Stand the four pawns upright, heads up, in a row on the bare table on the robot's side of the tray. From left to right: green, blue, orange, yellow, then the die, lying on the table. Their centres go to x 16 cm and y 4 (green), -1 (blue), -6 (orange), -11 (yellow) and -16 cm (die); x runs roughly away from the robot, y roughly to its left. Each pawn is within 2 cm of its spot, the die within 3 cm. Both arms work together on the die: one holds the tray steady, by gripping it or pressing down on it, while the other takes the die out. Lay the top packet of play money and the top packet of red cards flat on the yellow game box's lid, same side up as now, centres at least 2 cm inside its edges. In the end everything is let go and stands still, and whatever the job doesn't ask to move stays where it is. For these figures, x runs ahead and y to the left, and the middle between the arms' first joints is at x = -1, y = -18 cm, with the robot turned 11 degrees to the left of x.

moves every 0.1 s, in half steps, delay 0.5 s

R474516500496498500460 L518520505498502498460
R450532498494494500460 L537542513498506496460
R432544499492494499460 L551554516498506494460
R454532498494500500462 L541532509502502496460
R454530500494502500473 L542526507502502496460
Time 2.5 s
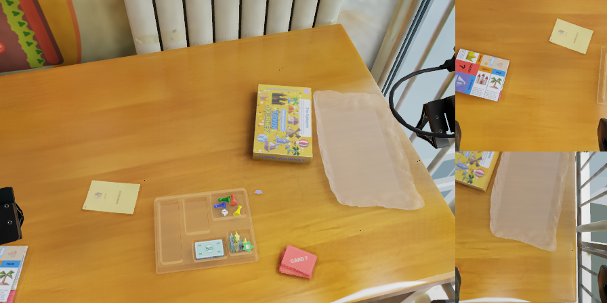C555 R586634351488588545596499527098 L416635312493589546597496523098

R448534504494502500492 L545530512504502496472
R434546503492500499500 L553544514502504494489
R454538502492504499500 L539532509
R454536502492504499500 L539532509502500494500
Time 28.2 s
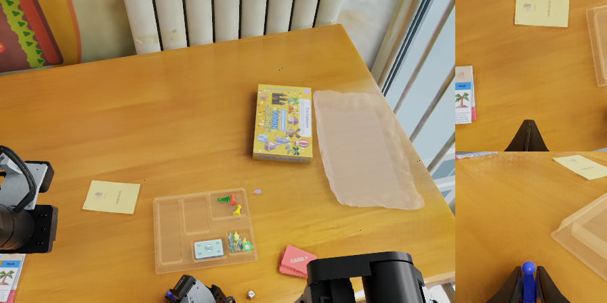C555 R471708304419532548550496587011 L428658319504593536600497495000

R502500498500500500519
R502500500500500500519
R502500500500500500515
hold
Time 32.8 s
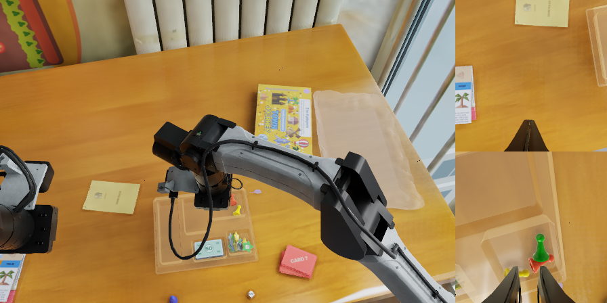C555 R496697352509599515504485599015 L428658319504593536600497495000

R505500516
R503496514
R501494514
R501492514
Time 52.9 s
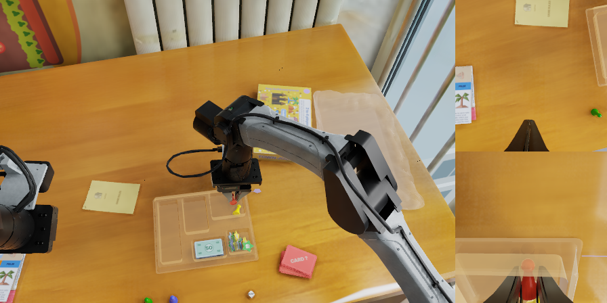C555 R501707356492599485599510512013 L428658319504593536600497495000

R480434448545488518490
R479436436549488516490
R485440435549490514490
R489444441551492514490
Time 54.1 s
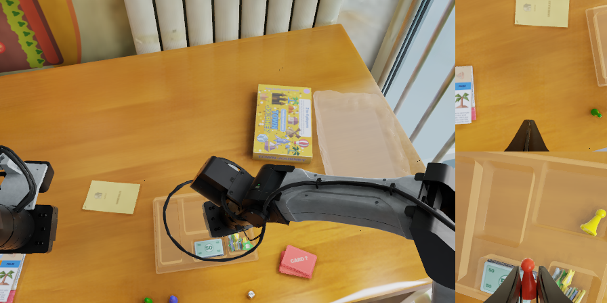C555 R494694335467590529590520539013 L428658319504593536600497495000

R489484455555496516490
R489488455557496513490
R492498453558496509490
R497512456556498502490
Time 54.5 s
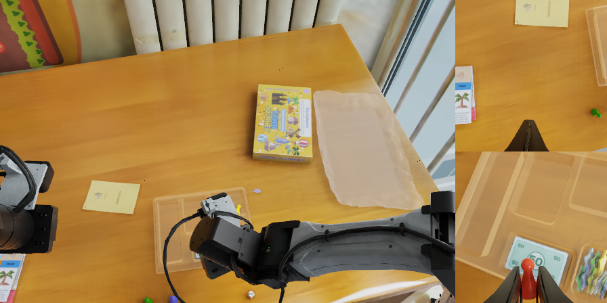C555 R490696323457577547585516551013 L428658319504593536600497495000

R506510476542502497490
R505510482538502497490
R499506484534502501490
R501510484528502496490
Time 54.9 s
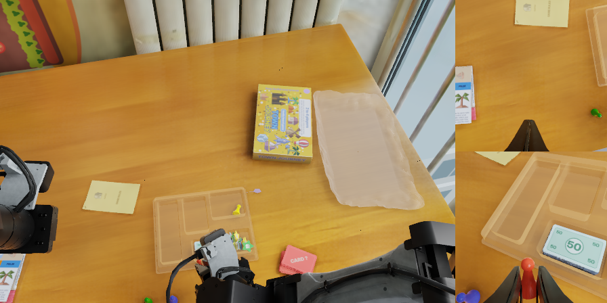C555 R485696313443555561579515560013 L428658319504593536600497495000

R507518490519502491490
R504512498512504497490
R500512498508504499490
R500510496506504498490
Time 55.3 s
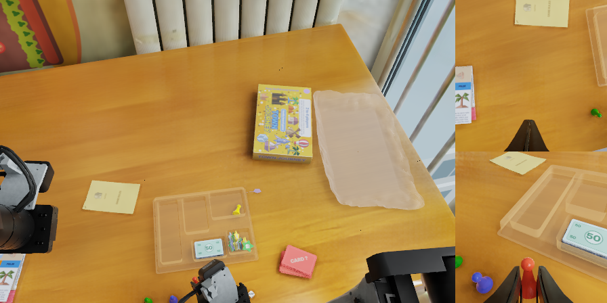C555 R483699307439539569576506564013 L428658319504593536600497495000

R498506496
R496504496
R494506496
R494508496
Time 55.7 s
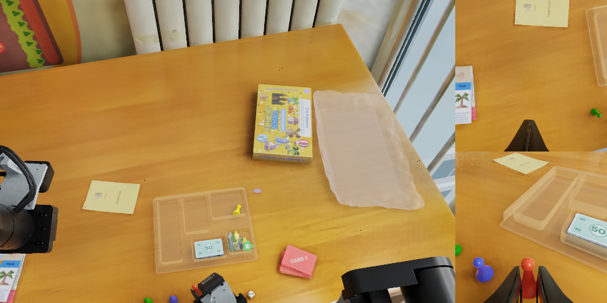C555 R484703305439535571576500565013 L428658319504593536600497495000

R494504496
R492498497
R492492497
R492490497
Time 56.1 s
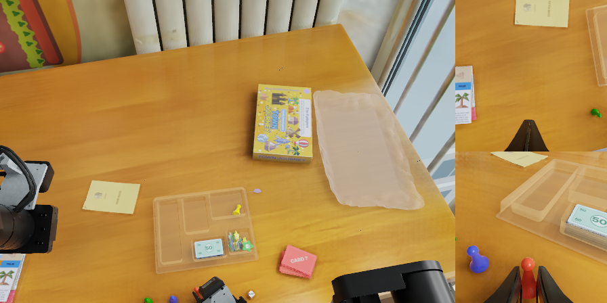C555 R484706305440535572576498565013 L428658319504593536600497495000

R492490497
R492490497
R492490497
R490490499
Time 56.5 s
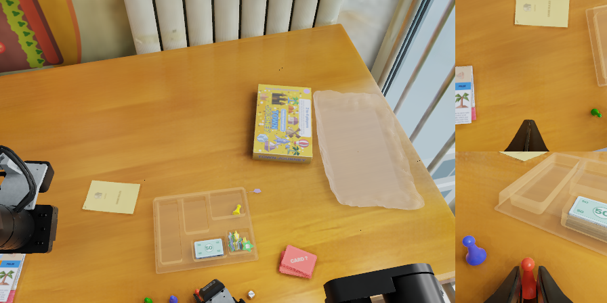C555 R485708305440535572576497565013 L428658319504593536600497495000

R490492499
R490492499
R494496498
hold
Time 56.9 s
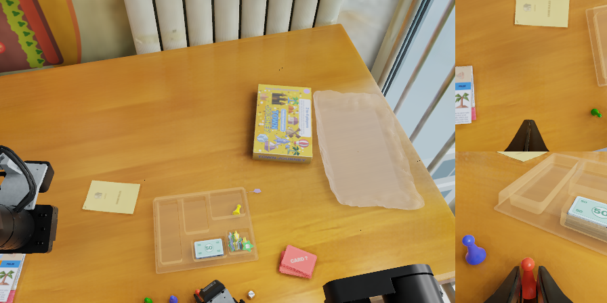C555 R485708304441535573576496564013 L428658319504593536600497495000

hold
hold
hold
R500504500
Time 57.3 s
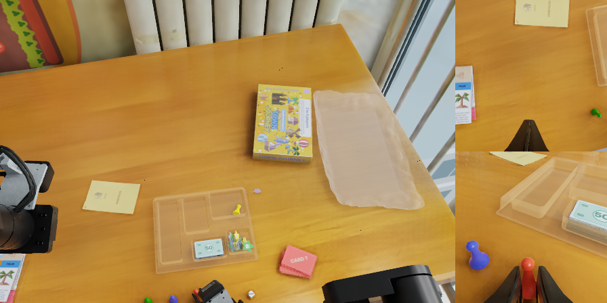C555 R484707304441533573577497564013 L428658319504593536600497495000

R502508498498498498490
R502506498498498498517
R500504498498498500517
R500504498498498500513
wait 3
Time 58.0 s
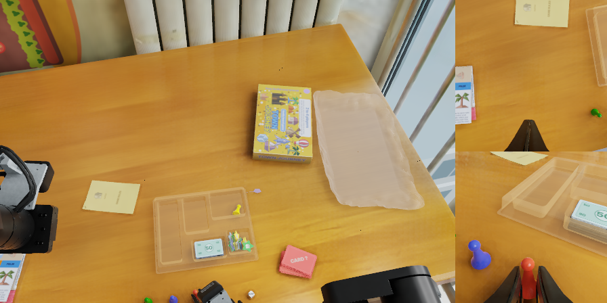C555 R484708304441533573577497564015 L428658319504593536600497495000

R500502498
hold
R498492500498498502500
R498484500498500504500
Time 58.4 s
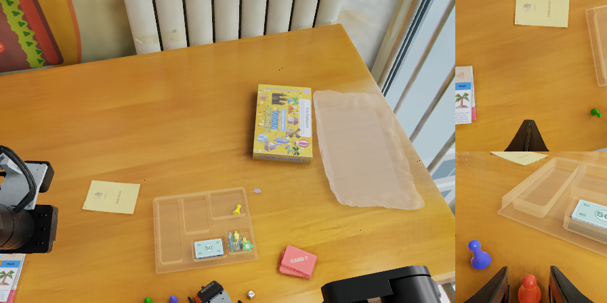C555 R484708304441533573577497564029 L428658319504593536600497495000

R494462500497500510500
R490438499497500518500
R486416499496500524500
R486404499496500526500
R501424518483508515487
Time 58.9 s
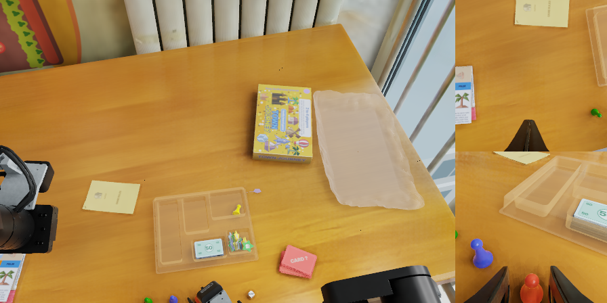C555 R483708304440534572576498565029 L428658319504593536600497495000

R513446537472516502487
R512452549462522503493
R505444559455528513500
R504446556453528514500
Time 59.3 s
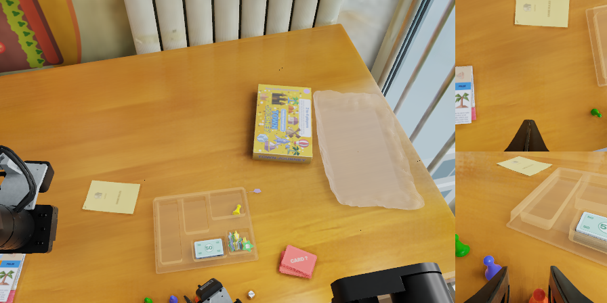C555 R482702303438531572576503565029 L428658319504593536600497495000

R504448554453528512500
R504452552453526512500
R504452552453526510500
R506456551453526508500
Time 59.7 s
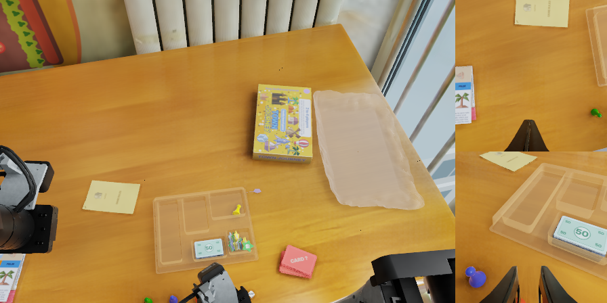C555 R486698308447545572581501559017 L428658319504593536600497495000

R504456550455526507500
R504466550457526507500
R504478550458526503500
R510500549456524497500
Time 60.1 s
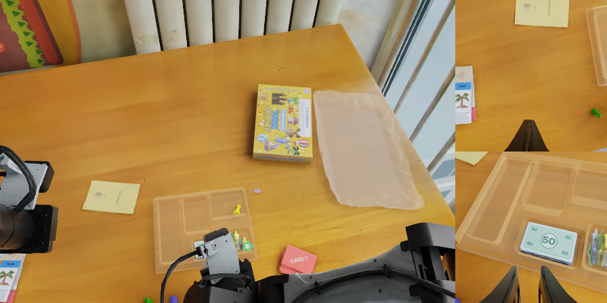C555 R490695317462564566589507544017 L428658319504593536600497495000

R512516549454524494500
R512520547454524494500
R510516547456522495500
R510514547456522493500
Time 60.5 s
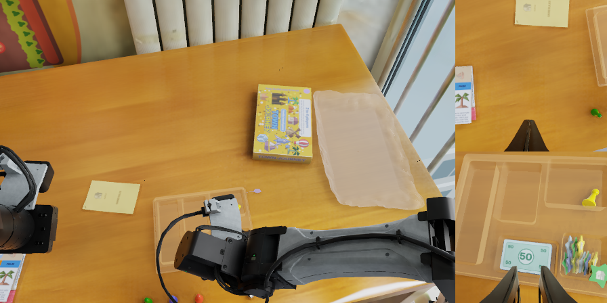C555 R492691325474579555595512528017 L428658319504593536600497495000

R510512549458522493500
R510514551458524493500
R510514549458524495500
R509516545460522495500
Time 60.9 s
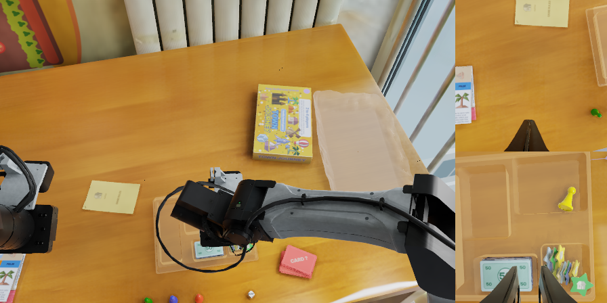C555 R496693333487592537599509512016 L428658319504593536600497495000

R507516539466518495500
R504516530472514498500
R502516520482510499500
R503514516490506499500
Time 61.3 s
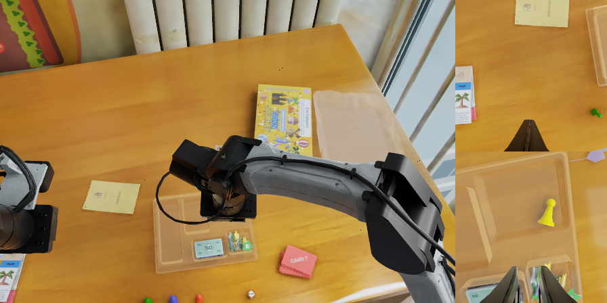C555 R499695342499599516600501498016 L428658319504593536600497495000

R505512512492502499500
R509510515494502498500
R511512515494502498500
R513514517
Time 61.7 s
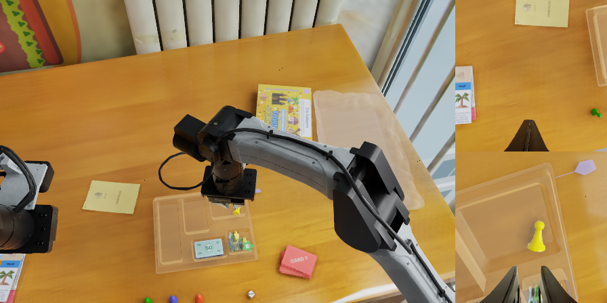C555 R500698348505600499599495488016 L428658319504593536600497495000

R511512513496500498500
R509506511
R507502511
R507498509
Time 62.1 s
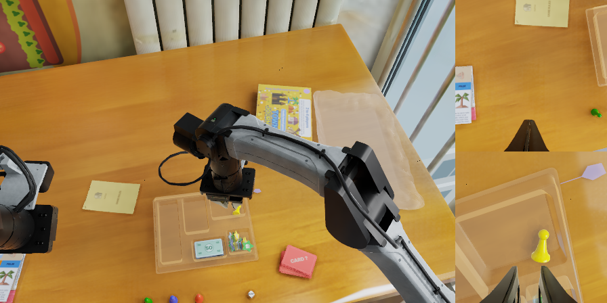C555 R500701349506600495599494487016 L428658319504593536600497495000

R509498509
R510498507
R508498507
R504500504
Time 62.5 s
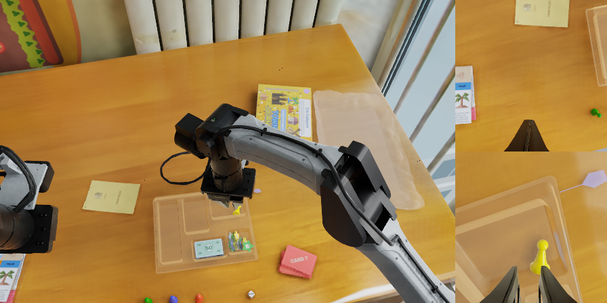C555 R500703350507600494599493486016 L428658319504593536600497495000

hold
hold
hold
hold
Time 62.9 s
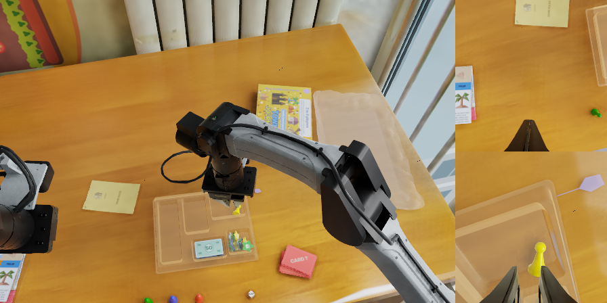C555 R501702351507600494599492486016 L428658319504593536600497495000

hold
R502504498498500498500
R506510498498500496500
R506516498498500494500
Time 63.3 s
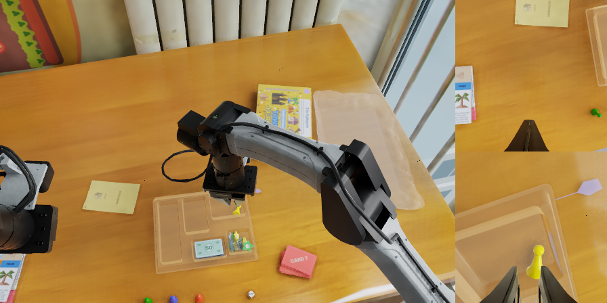C555 R501702351507600493599492487016 L428658319504593536600497495000

R506518498498500494500
R506518498
R504516500498500496500
R506516498
R506520498498500494500
R506516498
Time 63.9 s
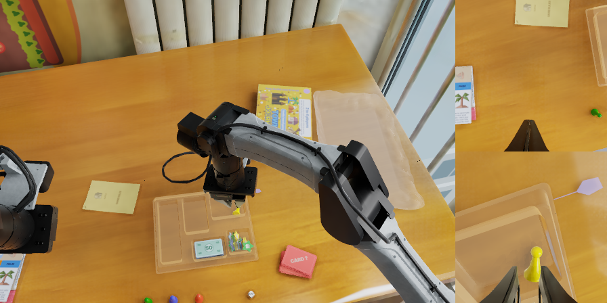C555 R502704351509599492599490487016 L428658319504593536600497495000

R504514500
R504506500
hold
hold
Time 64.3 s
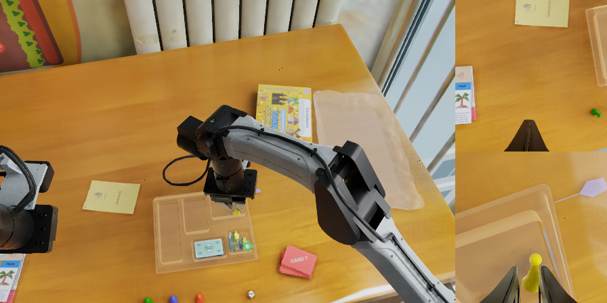C555 R502706350510599491599489487016 L428658319504593536600497495000

R502498502502500500489
R502498502502500500489
hold
hold
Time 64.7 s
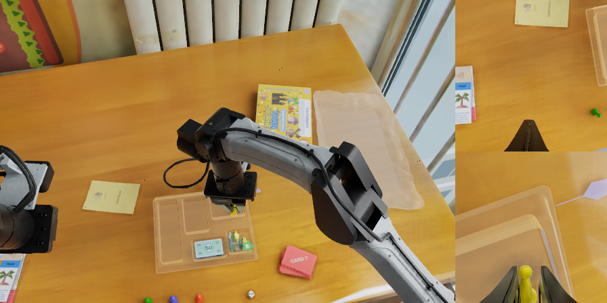C555 R502708350512599490598487487016 L428658319504593536600497495000

hold
hold
hold
R500480502504500502491
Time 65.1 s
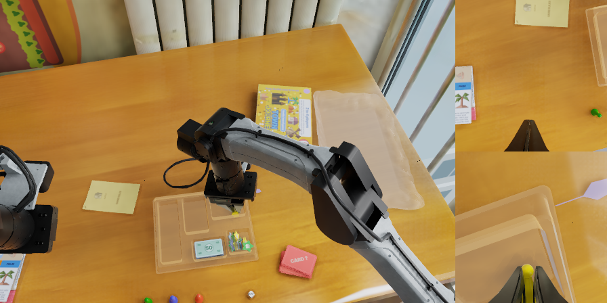C555 R502708350512599490598487487009 L428658319504593536600497495000

R496460506506500506491
R493444508509500511491
R487430509511500515491
R487422507513500517491
R488426505513500515491
R491438489519494514491
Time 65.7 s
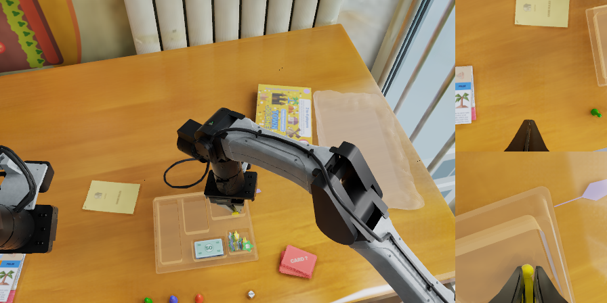C555 R503708350512599490598487487009 L428658319504593536600497495000

R490450475529488514491
R495454459537482513491
R492452443541478511491
R493456437543476509491
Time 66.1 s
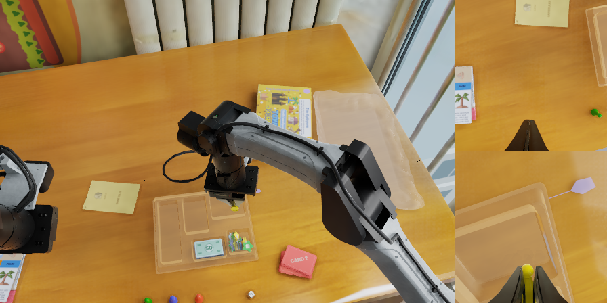C555 R502701351508600494599492487009 L428658319504593536600497495000

R497460442544478507491
R500464446546478508491
R502464448546480508491
R502466450548480508491
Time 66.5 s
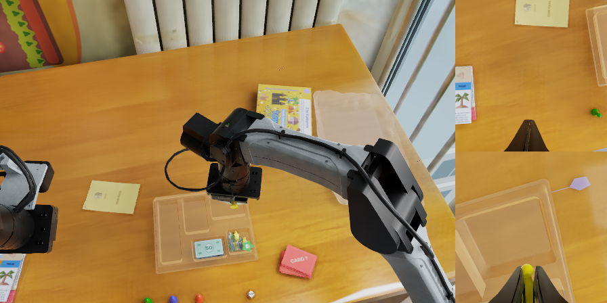C555 R501697348499600509600502492009 L428658319504593536600497495000

R500468452548478508491
R498478452550478506491
R500486452550478506491
R500494452550480506491
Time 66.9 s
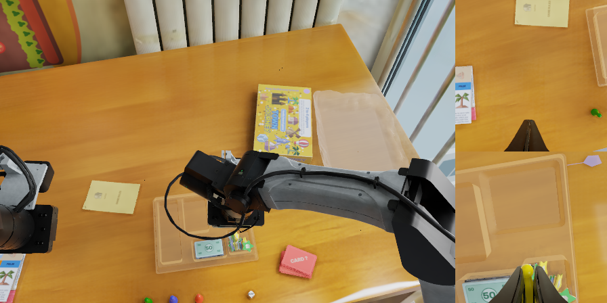C555 R500693338490594531599509506009 L428658319504593536600497495000

R502498454550480504491
R500498454550480504491
R500498454550480504491
R500498454550480506491
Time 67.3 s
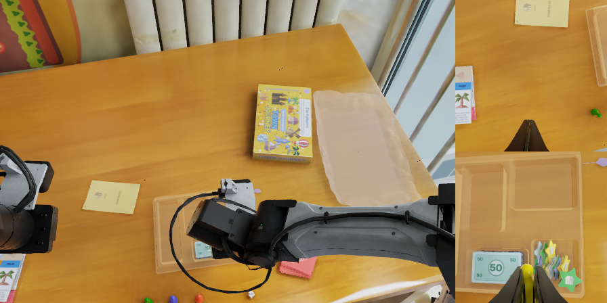C555 R499692329478583551597513521009 L428658319504593536600497495000

R502498454552480504491
R504504452552482500491
R506514452552482496491
R509530459547486490491
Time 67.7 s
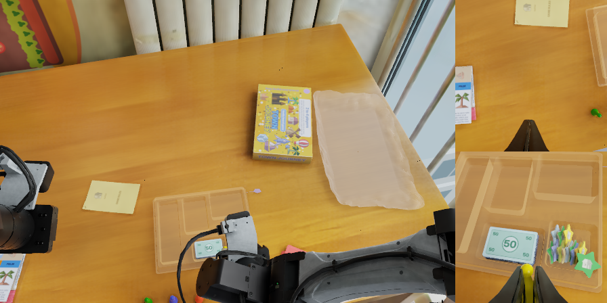C555 R497696320465567565592512536009 L428658319504593536600497495000

R515536467541488485491
R514528481529494484491
R511530489519496483491
R505528490511498489491
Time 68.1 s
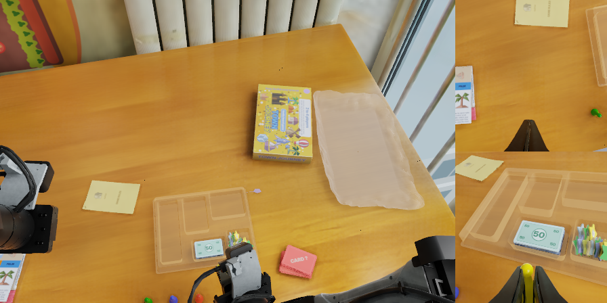C555 R494695311450544574586513550009 L428658319504593536600497495000

R503530488507498490491
R503524488505498492491
R501520490
R499520490
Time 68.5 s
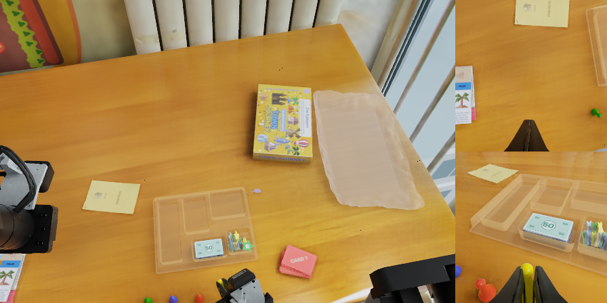C555 R495699307445531578583504556009 L428658319504593536600497495000

R499526488
R499528488
R499524488
R497516488
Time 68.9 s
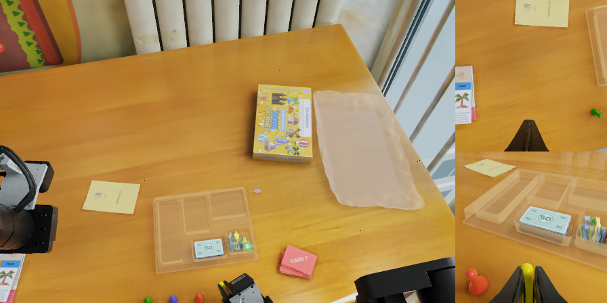C555 R496702307447530579583499556009 L428658319504593536600497495000

R497512490500498498504
R497508490500498498490
R497508490
R497508490
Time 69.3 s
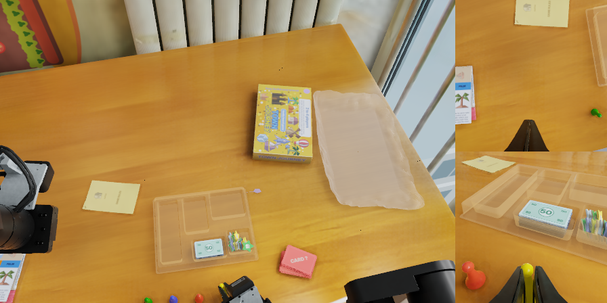C555 R496705307447530579583499556009 L428658319504593536600497495000

R497508490500498500504
R497506492
R496504496500498500490
R496498498
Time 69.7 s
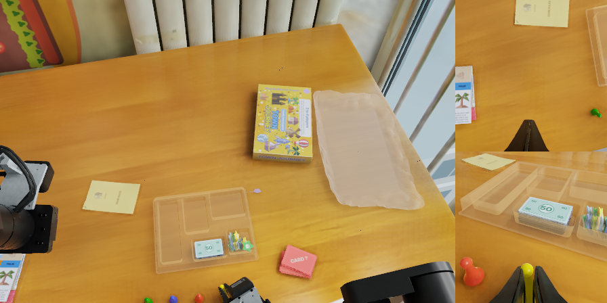C555 R496706307447530579583498556009 L428658319504593536600497495000

R496498498500500502504
R496498498
R496498500500500502490
R496496500
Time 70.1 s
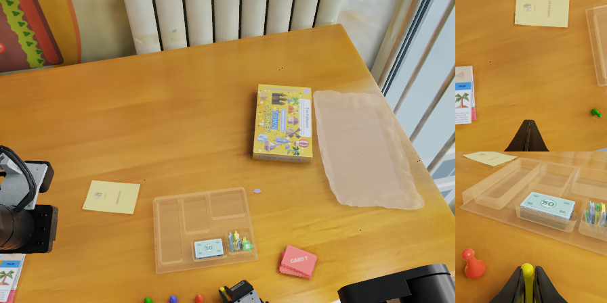C555 R496707306447531579582497557009 L428658319504593536600497495000

R496498500500500502504
hold
R498498500500500500490
hold
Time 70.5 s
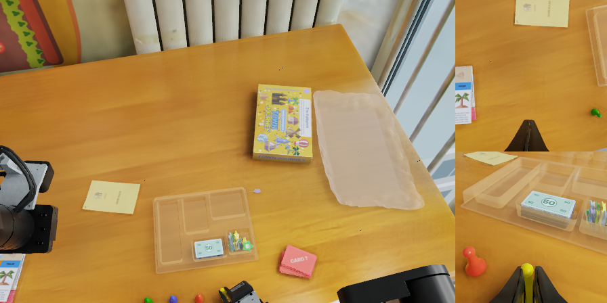C555 R496707306446531579582497557009 L428658319504593536600497495000

R498498500500500500504
R498498500500500500522
R498498500500500500521
R500498500500500500512
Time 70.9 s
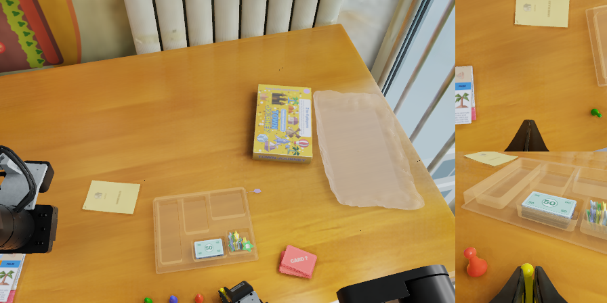C555 R496707306446531579582497557009 L428658319504593536600497495000

hold
hold
hold
hold
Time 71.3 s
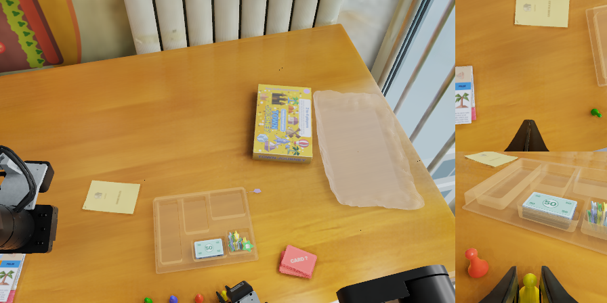C555 R496707305446530579582498557023 L428658319504593536600497495000

R498496500
R496488500500500504500
R494478500499500508500
R488458499497500514500
R484438499496500522500
R482420499496500528500
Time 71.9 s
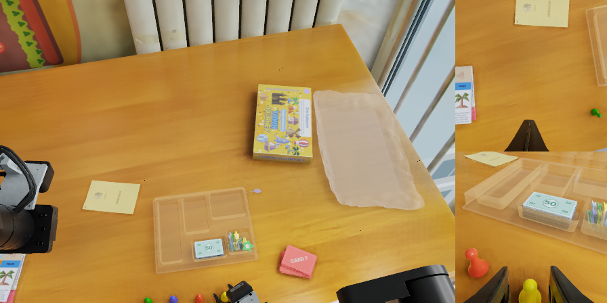C555 R496707305446531579582497557029 L428658319504593536600497495000

R484418499496500528500
R489438509483504513530
R492458521470508498530
R484462527458510501514
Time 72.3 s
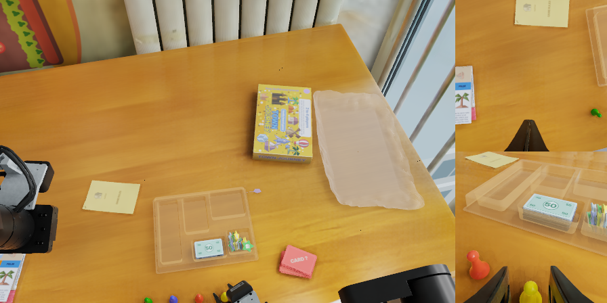C555 R495705305446530578582499557029 L428658319504593536600497495000

R475462532449514510500
R474470528445514510500
R474476526443514508500
R474478524443514508500
